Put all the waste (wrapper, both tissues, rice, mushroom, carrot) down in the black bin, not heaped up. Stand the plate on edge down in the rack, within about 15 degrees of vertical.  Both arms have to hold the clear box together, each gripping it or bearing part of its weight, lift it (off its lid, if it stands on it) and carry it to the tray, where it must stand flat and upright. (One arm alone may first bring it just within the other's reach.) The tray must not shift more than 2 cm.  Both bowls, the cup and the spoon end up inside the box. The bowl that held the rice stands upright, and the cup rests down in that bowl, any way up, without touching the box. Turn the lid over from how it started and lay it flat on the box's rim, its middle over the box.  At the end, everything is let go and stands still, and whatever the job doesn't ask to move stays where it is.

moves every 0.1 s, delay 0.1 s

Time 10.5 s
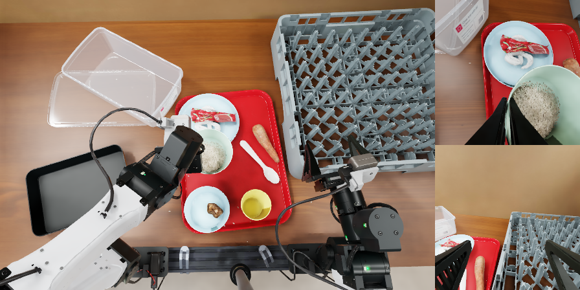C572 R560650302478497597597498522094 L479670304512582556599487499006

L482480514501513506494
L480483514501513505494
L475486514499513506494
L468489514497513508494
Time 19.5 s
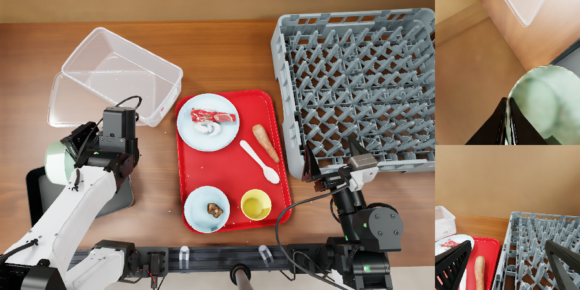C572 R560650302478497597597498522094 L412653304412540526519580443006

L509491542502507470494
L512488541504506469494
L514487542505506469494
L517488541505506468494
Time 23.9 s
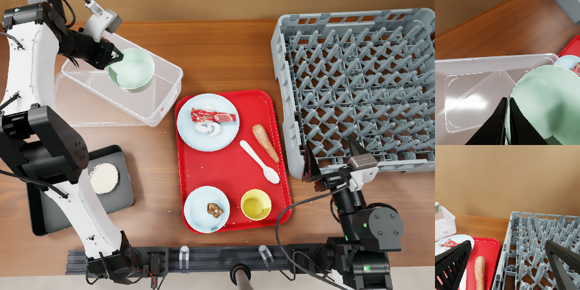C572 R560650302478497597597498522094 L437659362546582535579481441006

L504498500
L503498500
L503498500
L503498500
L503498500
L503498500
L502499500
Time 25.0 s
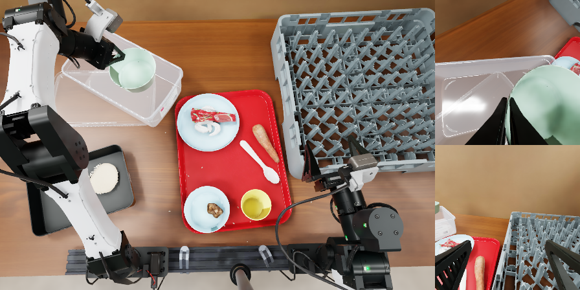C572 R560650302478497597597498522094 L438659362548581535578480440006

L519522505498503500495
L522527505497504500495
L520537501496503500495
L512542501497501500495
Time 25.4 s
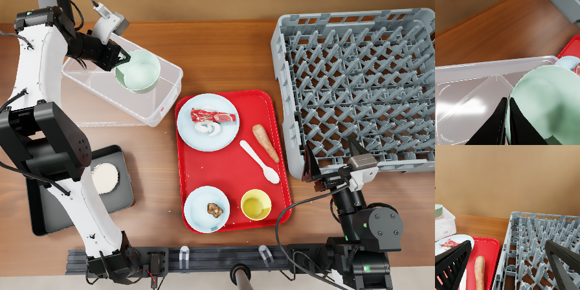C572 R560650302478497597597498522094 L442666364549581533575480437006

L505534499497500500495
L503536497496499500495
L503536499
L503532498
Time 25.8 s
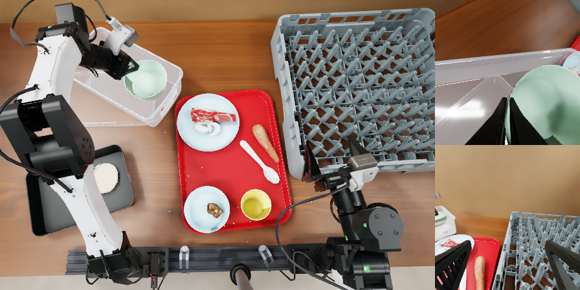C572 R560650302478497597597498522094 L442677364549581533575480437006

L503531497497499500495
L502527498
L502519498
L503518497
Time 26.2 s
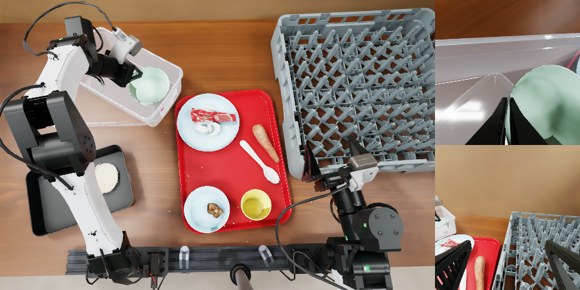C572 R560650302478497597597498522094 L443686364549581532575479437006

L503516499
L503514499
L502511498
L502507498
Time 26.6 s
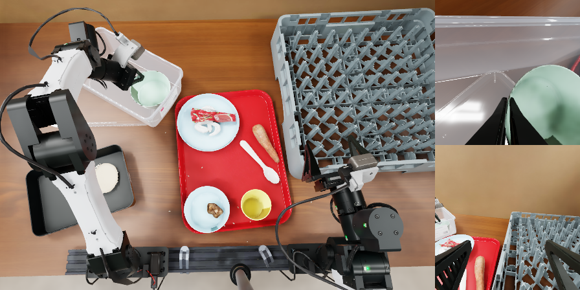C572 R560650302478497597597498522094 L443689364549581532575479437006

L499505499498498500517
L496504499498498500517
L494504499498497500512
L491504499499497500500
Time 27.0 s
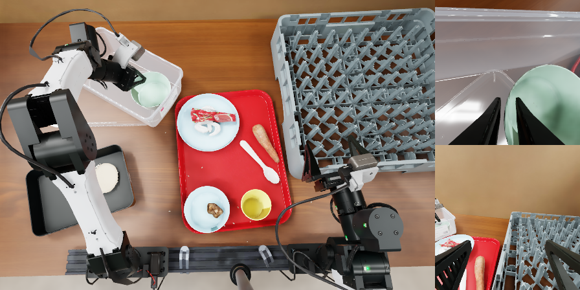C572 R560650302478497597597498522094 L443689364549581532575479437021

L489503499499496500500
L488503499499496500500
L491504498498497500500
L495504498
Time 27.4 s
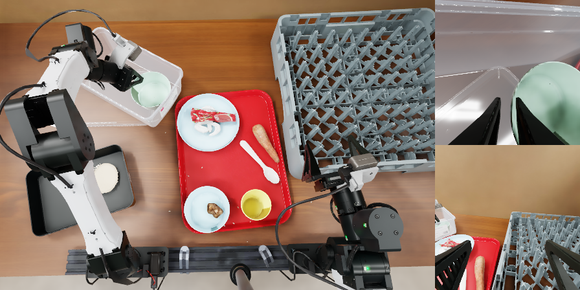C572 R560650302478497597597498522094 L440689364549581533576479439021

L497504499
L497504498
L497504499
L497504498
L497504499
L497504499
L497504499
L497504499
L497504499
L497503499
L497502499
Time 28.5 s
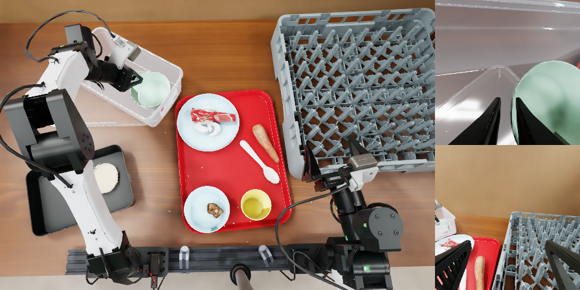C572 R560650302478497597597498522094 L440690364549581532576478439021

L497500499
L497500500
L498500500
L498500500
L498500500
L498500500
L498500500
L498500500
L498500500
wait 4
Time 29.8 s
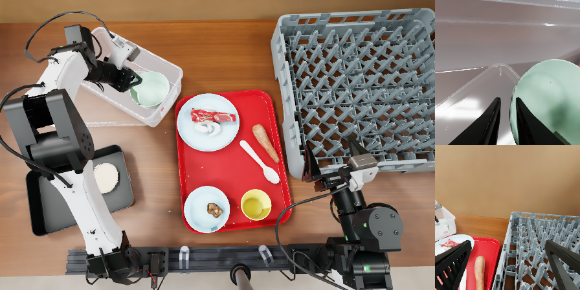C572 R560650302478497597597498522094 L439690363548581532577478440021

hold
L500475505503496501500
L501450510505493502500
L508428511502487501500
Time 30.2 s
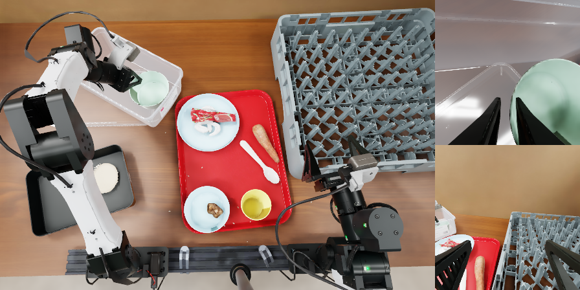C572 R560650302478497597597498522094 L439690363547582531579476444021

L508429513505490501500
L515418515505488501500
L523434499498485499500
L528446487494481498500
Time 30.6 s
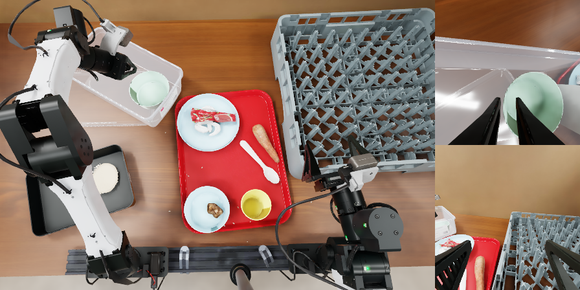C572 R560650302478497597597498522094 L440674364542584534586474456021

L531452480493478498500
L532456474492475497500
L534463473491474497500
L535467472491473497500
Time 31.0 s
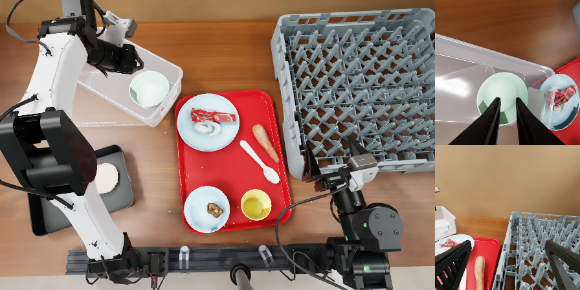C572 R560650302478497597597498522094 L450663356536587534593469479021

L525476480494480498500
L525478479494479498534
L529479477493478498534
L523481480495482499516
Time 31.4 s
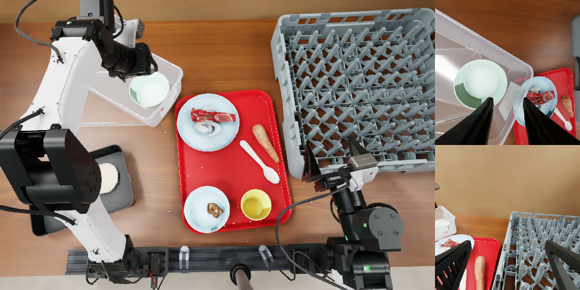C572 R560650302478497597597498522094 L458660349531590531594467503055

L528478480496482499500
L530480477495479499500
L522483481497483499500
L527483481497481498500
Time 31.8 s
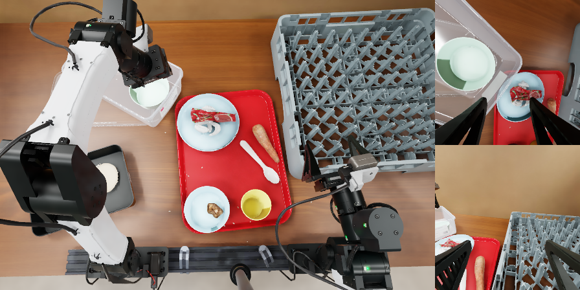C572 R560650302478497597597498522094 L468657344527592529592466521055

L530484478495479498500
L523485481496482499500
L529483485497481498500
L533481487498479498500
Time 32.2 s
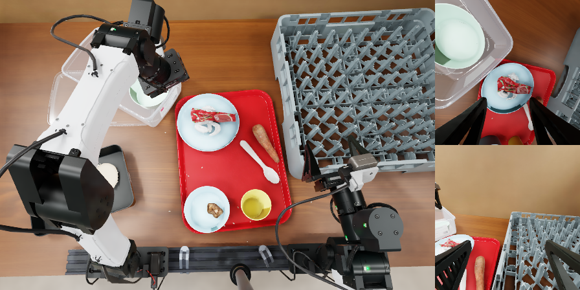C572 R560650302478497597597498522094 L476657338523594525586468539055

L525480492500482498500
L529486493499482498500
L530495490496481499500
L526499492496483499500
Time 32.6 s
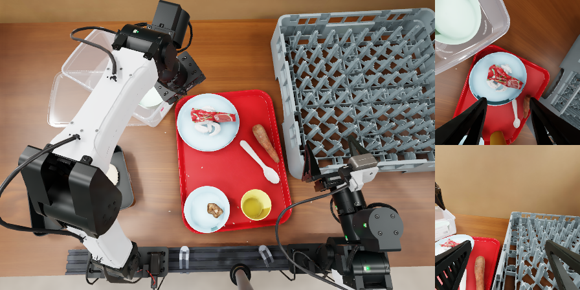C572 R560650302478497597597498522094 L485655334520595523577470556055

L533504490494481499500
L535506488493478499500
L529502492496482499500
L531505493495481499500
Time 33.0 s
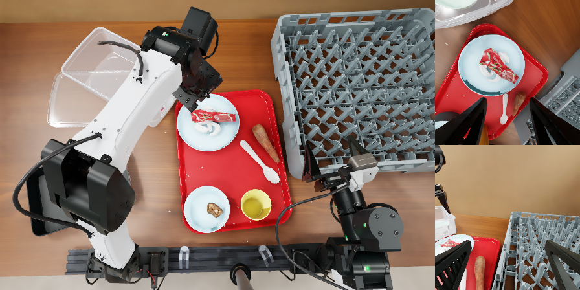C572 R560650302478497597597498522094 L496658329517597517566475571055

L532508493494478499500
L526507496496482499500
L528514495495481499500
L528518498494479499500
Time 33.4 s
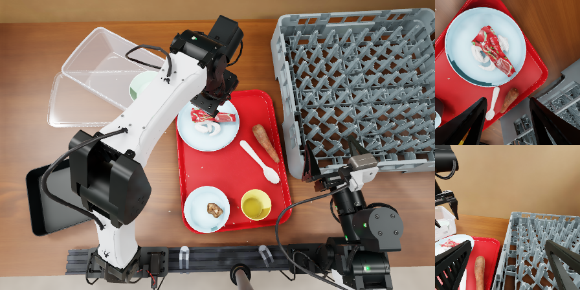C572 R560650302478497597597498522094 L504662328515598513552481583055

L523514499496483500500
L519522500495483500500
L515522503495482499500
L512520504496484499500
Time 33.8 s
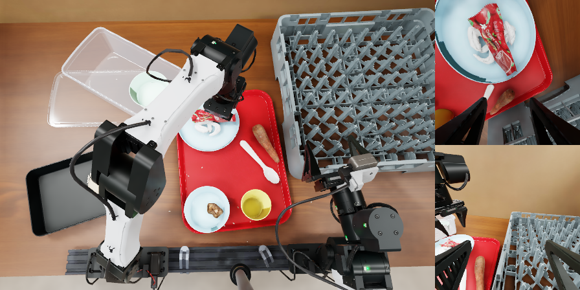C572 R560650302478497597597498522094 L509670328513599508536488593055

L507519504497488499500
L504514505499492499500
L501512504499495499500
L499513502498496500500
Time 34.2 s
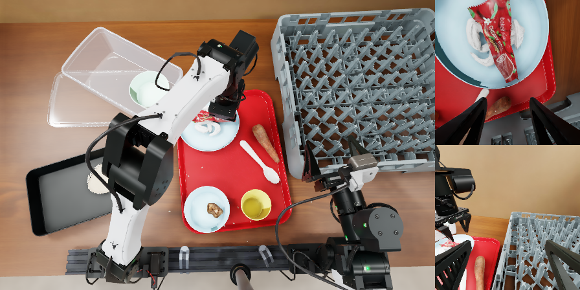C572 R560650302478497597597498522094 L510676329511599506526491596055

L498513502498497500500
L497512502498497500500
L497511501
L497512501499498500500
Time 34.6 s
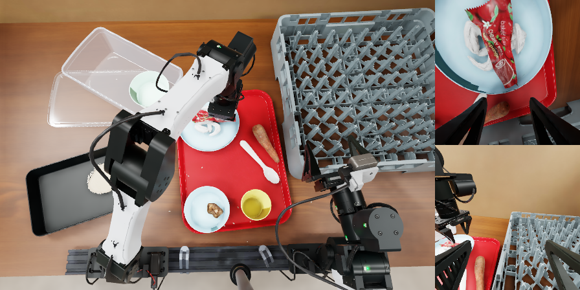C572 R560650302478497597597498522094 L509679330511599505523492597055

L497512500498498500500
L498511499
L499509498
L501507498
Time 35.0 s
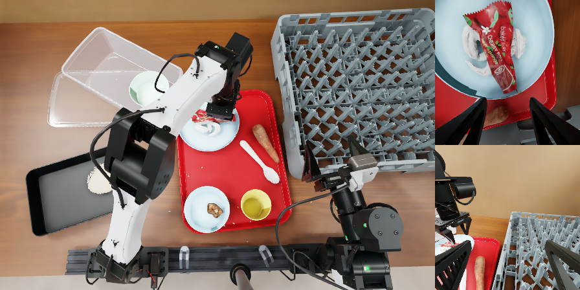C572 R560650302478497597597498522094 L508681331510599505521493597055

L501506498
L501505498
L501505498
L501505498
L501505498
L501505498
L501505498
L501505498
L501503498
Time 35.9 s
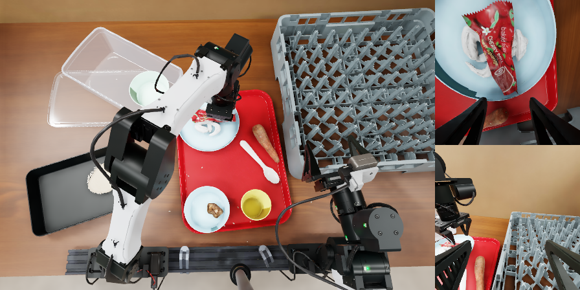C572 R560650302478497597597498522094 L508682331510599504521494598055

L501501499
hold
hold
L501513500500498500500
L500525500
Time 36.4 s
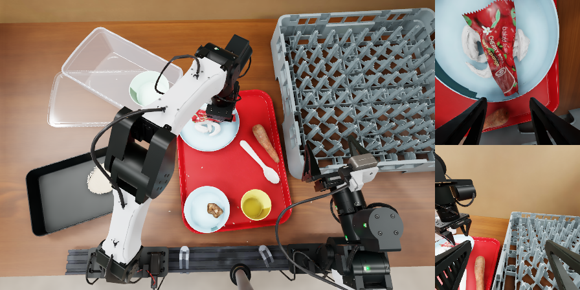C572 R560650302478497597597498522094 L508682331511599505521493598055

L498532499
L497530498498498501500
L497519499
L498513500
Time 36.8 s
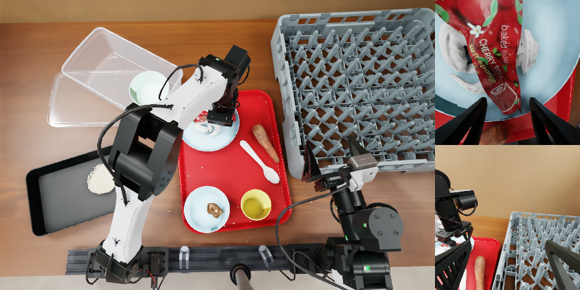C572 R560650302478497597597498522094 L508693331510599504519494598055

L499511501
L499510500
L498510498498500501500
L497508497
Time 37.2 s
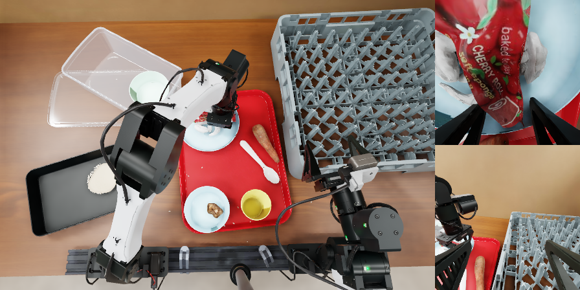C572 R560650302478497597597498522094 L507696331510599504518494598055

L497507497498500501500
L497505497499500501495
L498505497499500501495
L498505497499500501494
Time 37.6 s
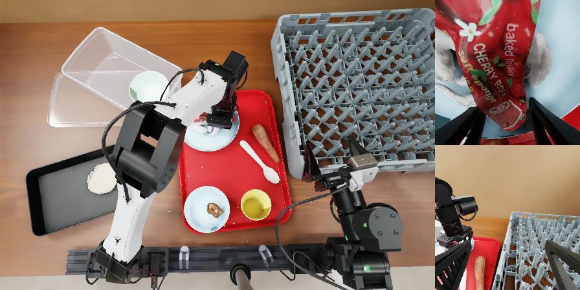C572 R560650302478497597597498522094 L507696331511599503518495598051

L498505498499500501494
L498505498499500501494
L497505498499500502494
L497505498499500502494
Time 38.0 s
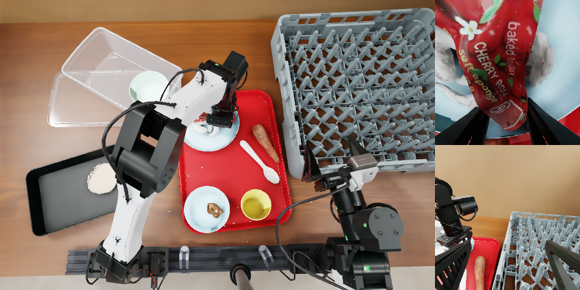C572 R560650302478497597597498522094 L508696330511599503518495598043

L497505498499500502494
L497505498499500502494
L497505498499500502494
L497504499500500502494
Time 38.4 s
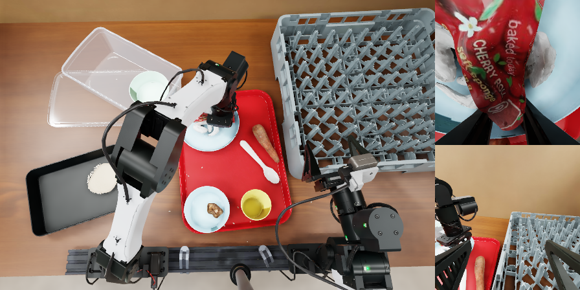C572 R560650302478497597597498522094 L508697330511599502518496598034

L497504499500500502494
L497504499500500502494
L497504499500500502495
L497504499500501502495
